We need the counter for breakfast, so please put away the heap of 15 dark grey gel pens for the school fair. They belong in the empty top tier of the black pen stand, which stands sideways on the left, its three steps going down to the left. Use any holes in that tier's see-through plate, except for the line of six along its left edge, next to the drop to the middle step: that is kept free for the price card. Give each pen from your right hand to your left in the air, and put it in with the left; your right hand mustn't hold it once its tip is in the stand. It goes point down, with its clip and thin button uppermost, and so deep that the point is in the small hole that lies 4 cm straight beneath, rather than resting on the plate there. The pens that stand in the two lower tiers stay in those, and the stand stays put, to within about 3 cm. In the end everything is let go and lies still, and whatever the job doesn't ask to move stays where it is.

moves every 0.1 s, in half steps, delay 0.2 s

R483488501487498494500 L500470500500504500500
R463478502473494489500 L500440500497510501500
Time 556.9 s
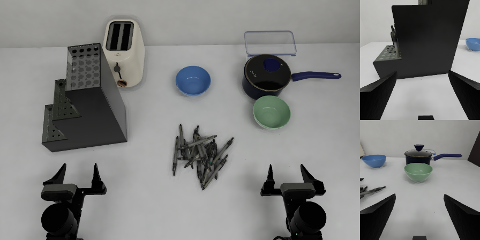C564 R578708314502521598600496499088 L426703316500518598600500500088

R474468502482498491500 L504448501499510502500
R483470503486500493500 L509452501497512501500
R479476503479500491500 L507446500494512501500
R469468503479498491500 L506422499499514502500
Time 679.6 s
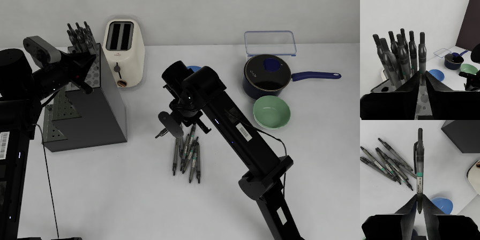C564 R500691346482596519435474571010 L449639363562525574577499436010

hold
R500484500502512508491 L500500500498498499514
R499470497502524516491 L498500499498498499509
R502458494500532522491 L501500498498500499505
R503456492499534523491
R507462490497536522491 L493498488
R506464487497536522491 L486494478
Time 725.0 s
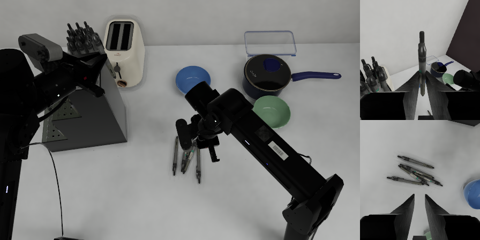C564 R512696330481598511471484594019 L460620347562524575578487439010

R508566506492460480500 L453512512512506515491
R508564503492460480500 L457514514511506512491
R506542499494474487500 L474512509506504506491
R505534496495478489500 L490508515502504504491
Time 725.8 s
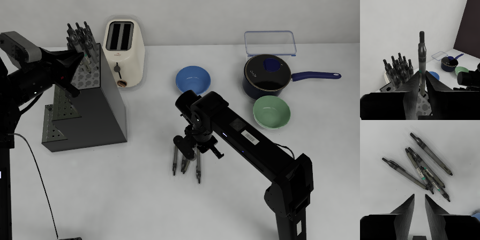C564 R514714332496600502438496578019 L448624353561525575578499437010

R504506493495462497500 L505502511
R503502495497458498500 L507502512
R503502495497458498500 L507502512
R503502495497458498500 L506504513
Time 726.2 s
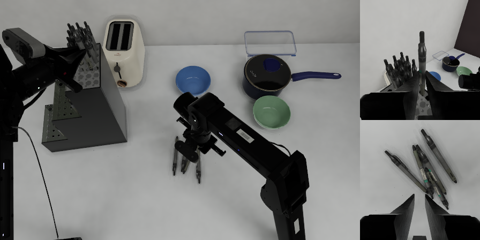C564 R514716332498600500422499563019 L449625356561525575578500437010

R503502495497458498500 L506504513
R504502493497424498500 L504500508
R504504493497392498500
R504504493497422498500
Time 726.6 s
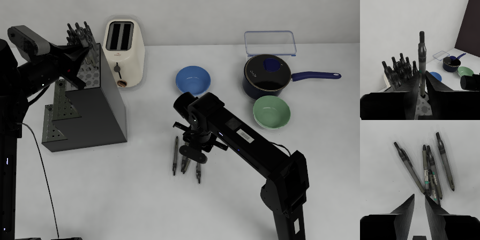C564 R513716332498600500406498535019 L450627358561525575578500437010

R504504493497464498500
R506502492497490498500
R507502493495498497500
R508502491495500497500
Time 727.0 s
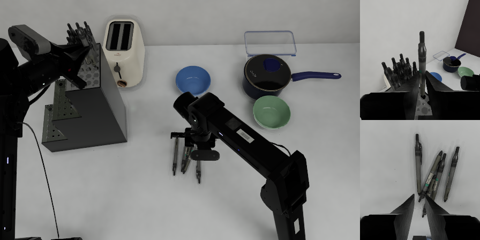C564 R513716332498600500400498502019 L450626358561525575578500437010

R508502491
R506502492
R503502495
R502502497
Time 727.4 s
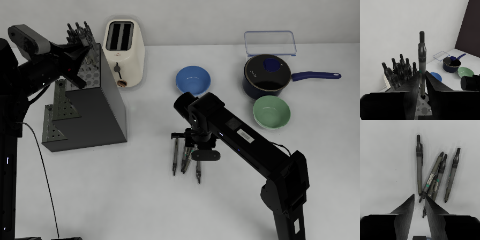C564 R513716332499600499400499502019 L450626358561525575578500437010

hold
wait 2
R498528496502496501500 L498512499501502498491
R496554492504494501500 L498522499
R493558496504494501500 L498522499
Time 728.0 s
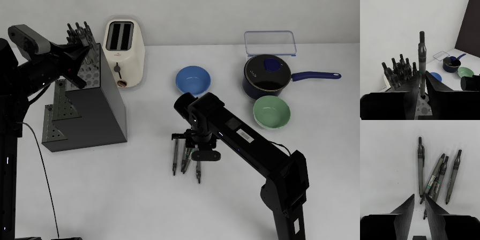C564 R514717331499600498400499501019 L450626358561525575577500437010

R492544504506496502500 L497514501
R496530509 L498506499
R498526506 L499508502
R499516504 L497508505
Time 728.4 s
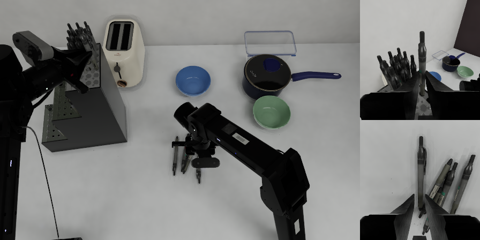C564 R513728330499600498400499499019 L450630358562524574577500436010

R501512506 L494508508
R501506506503500499481 L492508504
R502504504503500499481 L489508498
R499504502500500500490 L496508492
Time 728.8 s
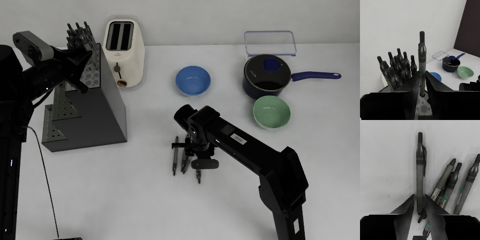C564 R513729330499600499400499499010 L450630358563523574576500435010

R499504502500500500490 L501508491
R499490502500500500490 L498504499
R499478502 L495504504
R500452500503508502490 L498506503
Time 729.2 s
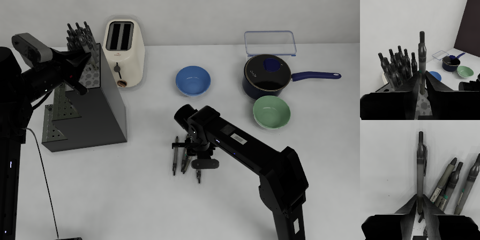C564 R513729330499600499400499499010 L450630358562524575577500436010

R500434500507516504490 L503506502
R489424509511526509490 L502514501
R476426518511534512490 L502522501
R482456512507524507490 L499516502
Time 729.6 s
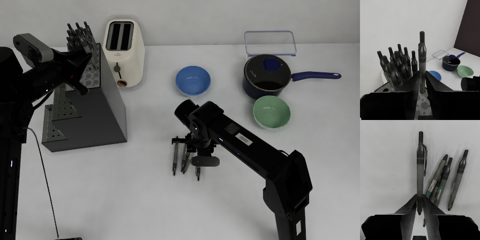C564 R513719331496600503400495507010 L450632358562524574577499436010

R479458513506526509490 L499516502
R472448520508530513490 L499522502
R476458518508524510490 L499518502
R474460517507526512490 L499514502
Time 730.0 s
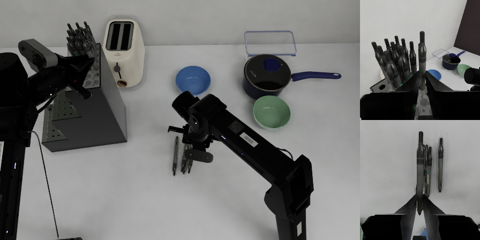C564 R508709335490599510404488523010 L450637358562524574577499436010

R469452520506530513491 L499512502
R474458517505524511491 L499508502
R478464514505522511491 L499504502
R477466516503524509491
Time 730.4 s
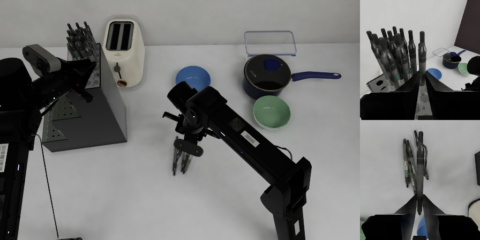C564 R503701339484597516409479537010 L450639358562524574577499436010

R475460519507524512491
R483476510504516508491
R487482508503514507491
R486480510503514507491
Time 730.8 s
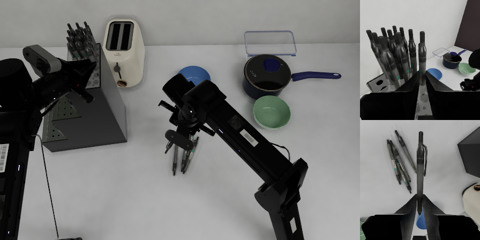C564 R500695342481596520416473547010 L450639358562524575577499436010

R485478512503512507491
R489482509503510507491
R490486508502510504491
R488484507502510504491
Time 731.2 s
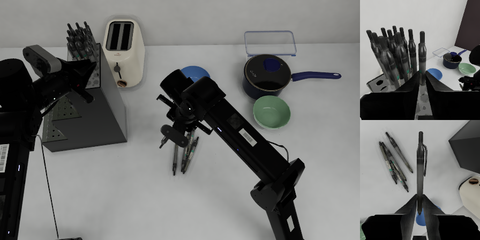C564 R498693344479595522420470552010 L450639358562524575577500436010

R488484507502508504491
R491486506503508507491
R494490506502506504491
R494492506502504504491
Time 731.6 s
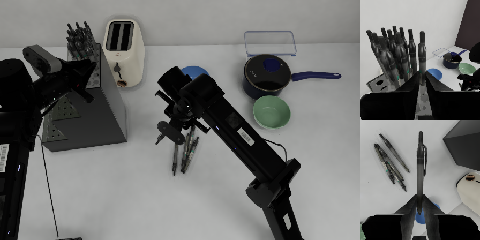C564 R496690345478595524423468555010 L450639358562524575577500436010

R496494502
R496498502
R496496502
R496494502
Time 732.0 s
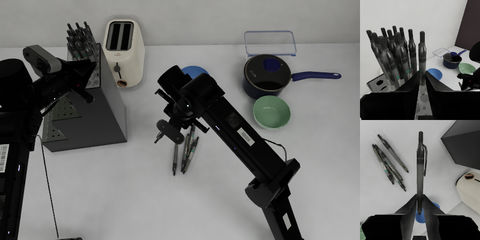C564 R496690345478595524424468556010 L450639358562524575577500436010

R496494502
R496496502
R497496501
hold
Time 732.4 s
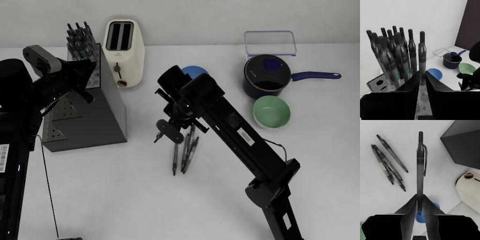C564 R496690345477594524424467556010 L450639358562524575577500436010

hold
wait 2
R501486498499514509491 L500500500501500498514
R501472498496528517491 L500500500501500498509
R502462494494536523491 L499500502500500500505
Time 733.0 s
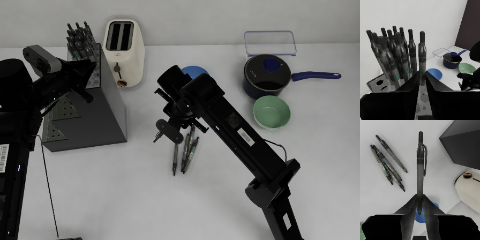C564 R495689345476594525426466558010 L450639358562524575577500436011

R504464491492538523491
R506466487492538523491 L491492489
R506470487491536525491 L483490479
R506472484489536527491 L481476461500500500508
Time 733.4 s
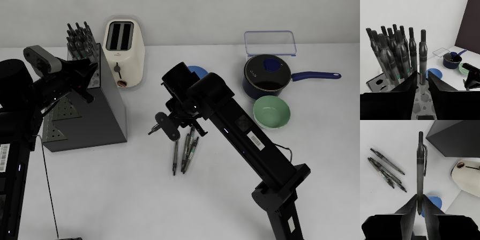C564 R496681343470591529447459574010 L450640358562524575577499436018

R506472484489536527491 L482470452500502500508
R507472483489536527491 L503470442498504499505
R508472481489536527491 L522476438
R508472481488534528491 L538488439491502489500
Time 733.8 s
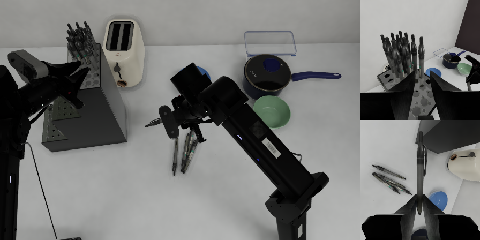C564 R498675340464588532471457586010 L446634350561523576578499438025

R508472481487534527491 L542496444483498482500
R509474479487534527491 L548504450478496478500
R510476478486534529491 L548508453478496478500
R510474478486534529491 L550512454480496477500
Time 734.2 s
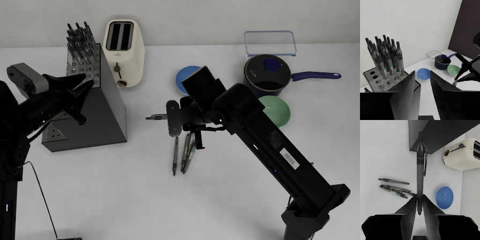C564 R501670335457584534497461592010 L454631338563523574577489437025

R507474478486532529491 L551514457480496477500
R507474478486532529491 L553512461480494477500
R507472478483532529491 L552510462480494477500
R506470480483532529491 L551512467481494478500
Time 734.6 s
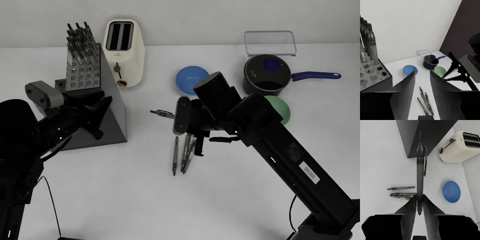C564 R503666330451579537522471593010 L466634329566523571574470440025

R504472479483530529491 L553516471481494478500
R502470482483530529491 L556518477481494478500
R499466483483528529491 L557520483481492478500
R497478491489518519491 L533510493488494485500
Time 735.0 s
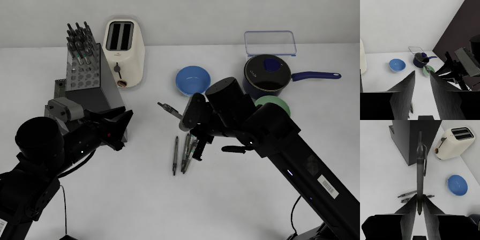C564 R505660326445574539544487589010 L477638322569524569570452447025

R489482498489516517491 L528510502490494486500
R485484504488516518491 L534514503491496484500
R485480504489516519491 L538518501490496486500
R489484505496510514491 L521506502494496491500
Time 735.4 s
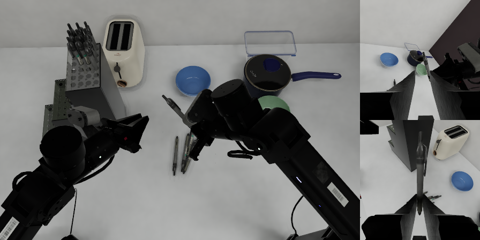C564 R504657324442571539554498584010 L484641321569524569567443452025

R495490504500506507491 L514502504496498492500
R498492503 L516504506496498492500
R498494503 L518508505496498492500
R499496504 L516506506497498493500
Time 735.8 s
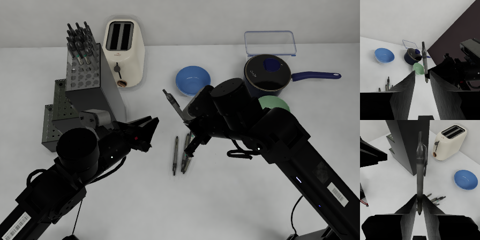C564 R503655324440569540559506580010 L489644322569524568564436457025

R499496504 L514504504497498493500
R499498504 L514504504497498493500
L512504503497498493500
L509504504
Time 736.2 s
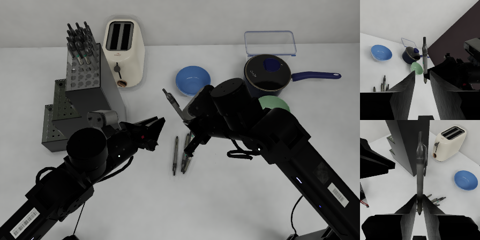C564 R502655325439568540560505580010 L492646322570523568562433460025

L506500502
hold
hold
hold
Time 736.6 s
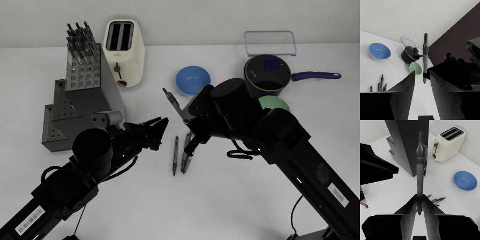C564 R502655325439568541560505580010 L493647323570523568561431461025

hold
hold
hold
hold
L522506514499502502500
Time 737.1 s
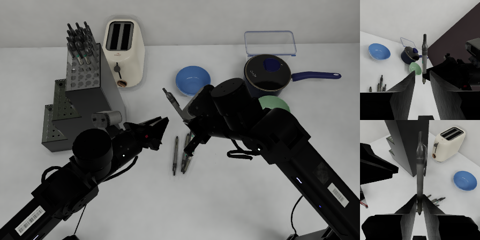C564 R502655325439568541560505580010 L493646323570522568561431461025

L546512528
L544512532
L530504527
L515494517
L511492509
